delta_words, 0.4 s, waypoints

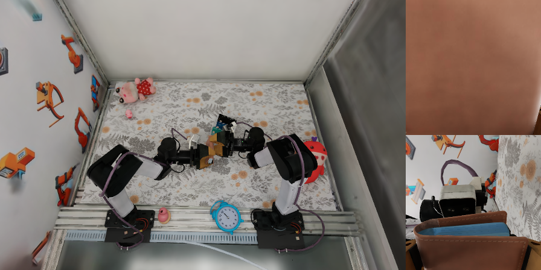R 29 808 401, -100 1 2, 1 100 -3, 78. L 25 806 340, 100 7 0, 7 -100 2, 77. Camera 946, -1 87 48, 100 1 0

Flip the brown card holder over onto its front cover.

R right 0 tipaway 0 open 15 L left 1 down 3 tipnear 1 close 5
